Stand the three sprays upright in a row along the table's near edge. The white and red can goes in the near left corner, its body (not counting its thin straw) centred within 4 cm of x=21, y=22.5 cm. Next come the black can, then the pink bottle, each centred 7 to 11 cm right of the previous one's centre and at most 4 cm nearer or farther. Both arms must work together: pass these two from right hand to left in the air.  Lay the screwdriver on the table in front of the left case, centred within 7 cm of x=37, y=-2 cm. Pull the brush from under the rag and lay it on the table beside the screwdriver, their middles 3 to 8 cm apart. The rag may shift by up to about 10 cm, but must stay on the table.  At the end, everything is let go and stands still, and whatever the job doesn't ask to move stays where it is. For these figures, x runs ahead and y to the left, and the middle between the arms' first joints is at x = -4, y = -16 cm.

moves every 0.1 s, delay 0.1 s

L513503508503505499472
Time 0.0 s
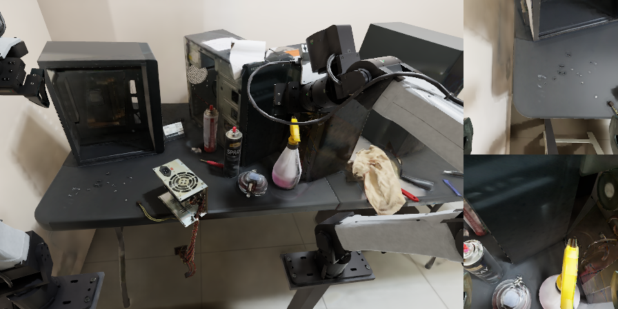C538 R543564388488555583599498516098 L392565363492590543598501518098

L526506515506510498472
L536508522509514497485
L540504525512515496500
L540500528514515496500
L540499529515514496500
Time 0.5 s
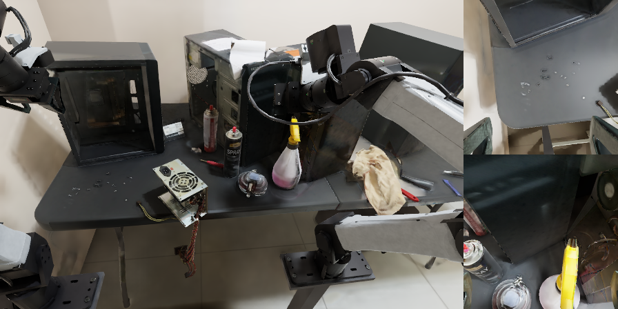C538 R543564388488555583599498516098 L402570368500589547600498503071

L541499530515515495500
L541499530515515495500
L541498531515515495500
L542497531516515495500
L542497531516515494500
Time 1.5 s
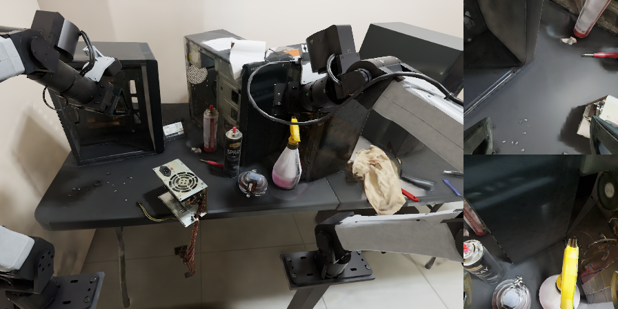C538 R542564388488555583599498516092 L433577387529573561593493463071

R472527486506501501487 L544501531515518495500
R475527488507504502500 L545501531516519495500
R479522494510508504500 L544501531516519495500
R481520497511509505500 L543502531516519495500
R481522500511509505500 L543504531514516496500
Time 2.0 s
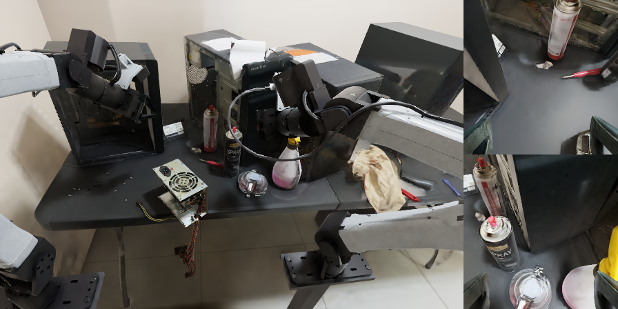C538 R529577381483552584597495523074 L448582398545564562583495445071

R480523502511509505500 L542505530512512496500
R479525505511508505500 L541506530509508497500
R479524506511507506500 L539504530508505497500
R487513506510507506500 L527496525507503497500
R489509507509506507500 L522491526508500497500
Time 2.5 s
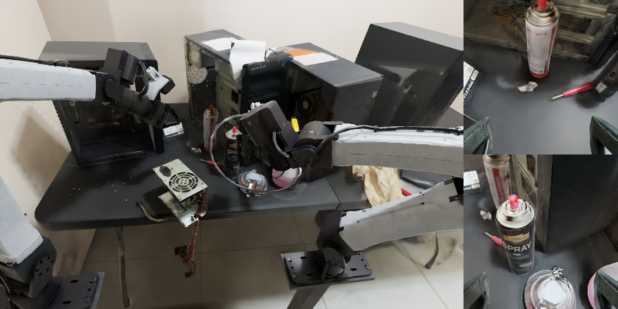C538 R520592380485545588598494520074 L462592407554561558575496434071

R490507507509506507500 L519489525508499497500
R490512506508505505500 L520492525507499497500
R492511505506504503500 L518494521506500498500
R493507505506504504500 L514494518505499498500
R495503504505503504500 L512492517505499498500
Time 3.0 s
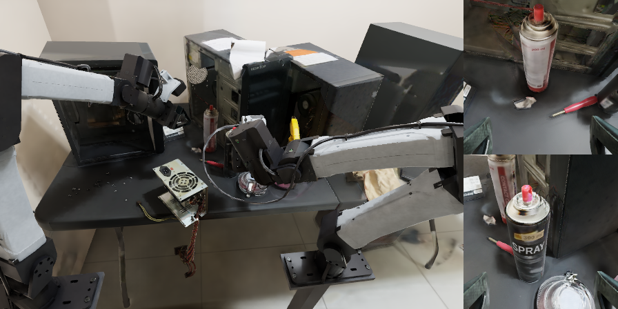C538 R515598382485539591598496517074 L468595413554560559575497434071

R496505503505503502500 L512491516506499498500
R498506502504503501500 L512492515505500498500
R498507502504503500500 L511493514505500498500
R499507502503502500500 L511492515505500498500
R499507501503502500500 L511492514505499498500
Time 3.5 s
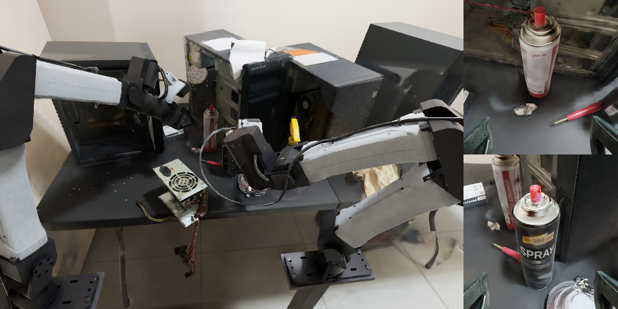C538 R512600383485535592599499516074 L470597416554559560575498434071

R500505501503502499500 L510490512505500498500
R501504500502502499500 L509489510504500498500
R503502500502502498500 L507488510504500498500
R504502500502502498500 L506489509504500498500
R504502500502502497500 L506491507504500498500
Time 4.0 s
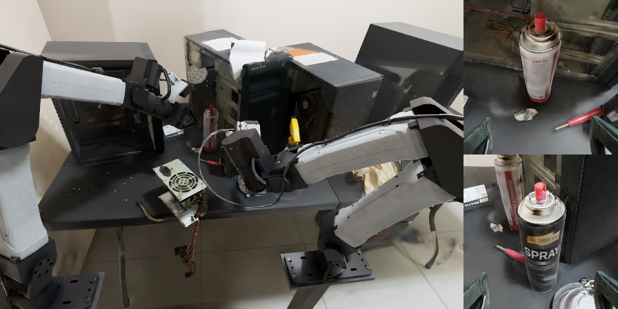C538 R511601383484534593599501516074 L471597417554558560575498434071

R505503499501502497500 L505492507503500498500
R504503499501502497500 L505492506503500498500
R503502500 L503493505
R502502500 L502496502
L501498501
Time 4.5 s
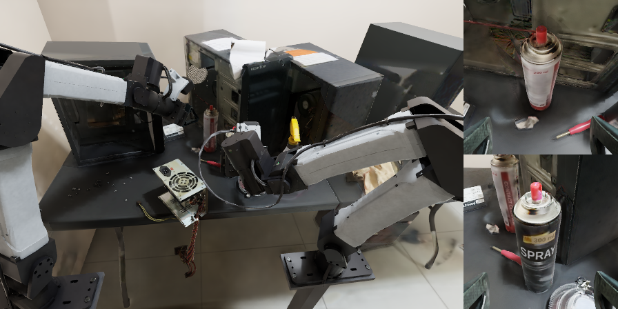C538 R512601383487532594599499514074 L473595419555556562575499434071

hold
hold
hold
L508509509
L516517518
L523525525
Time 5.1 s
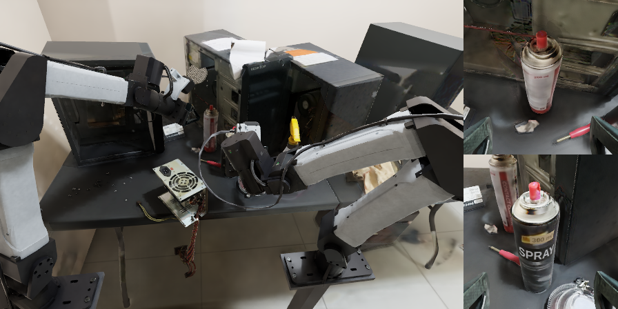C538 R512601383487532594599499514074 L474595421556555562575499434071

L524528526
L522524525
L519516523
L514510520
L511508516
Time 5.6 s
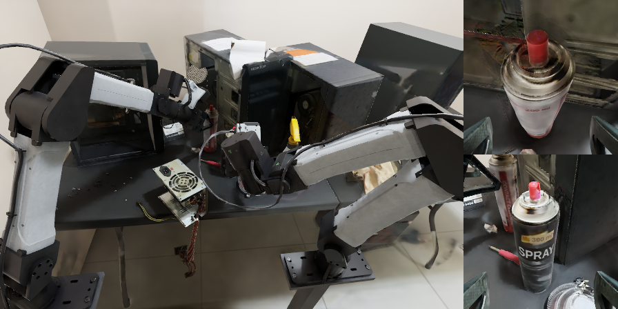C538 R512601383487532594599498514074 L484607431556557561574498433071

L509508513
L507509511
L506509509
L505508507
L504506506
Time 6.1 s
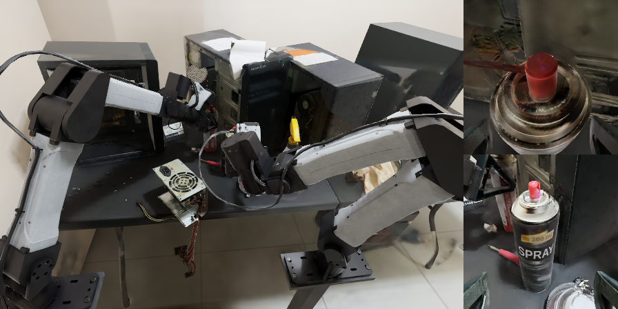C538 R512601383487532594599498514074 L488610436556556562575499434071

L504506506
L503505505
L503506504
L502506503
L501505502
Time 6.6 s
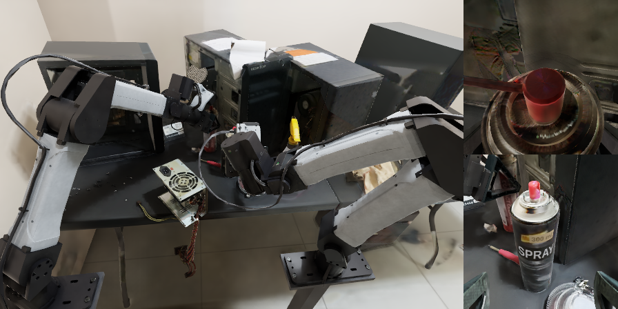C538 R512601383487532594599498514074 L489611438556555562575499434071

L500504501
L500502501
L499502501
L499502501
L499503500
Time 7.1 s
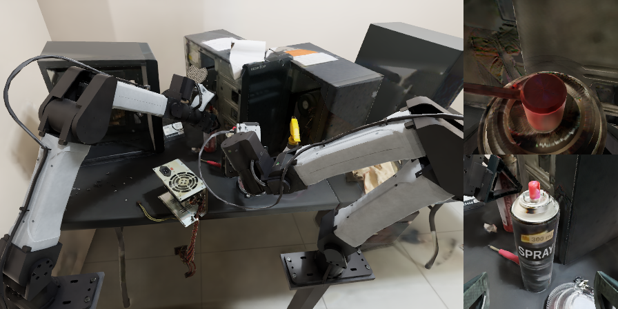C538 R512601383487532594599498514074 L490612438556555562575499434071

L499503500
L499502500
hold
hold
hold
L500501500500500501460
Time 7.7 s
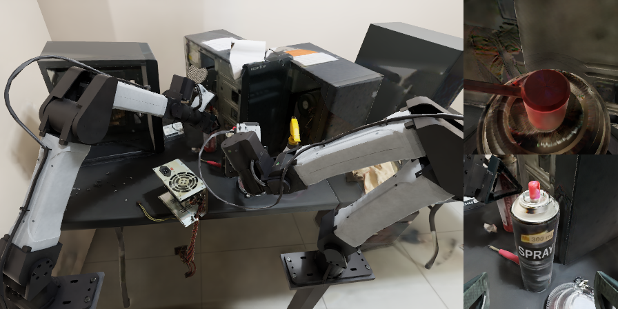C538 R512601383487532594599498514074 L490612438555556562575499434071

L500501500500500501460
L500501500500500500460
L500501500500500500460
L500501500500500500460
L500501500500500501460
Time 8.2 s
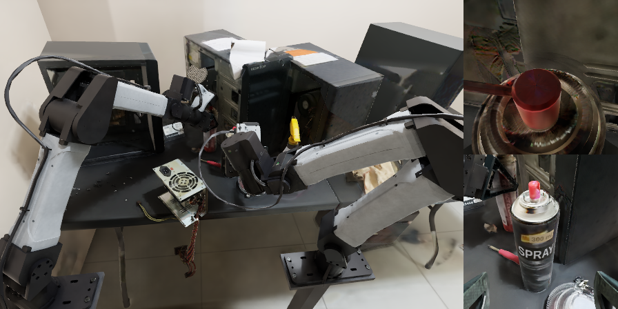C538 R512601383487532594599498514074 L490612438555556562575499434045

L498486498
L497471497
L497457495
L497456495
L494450485504499500490
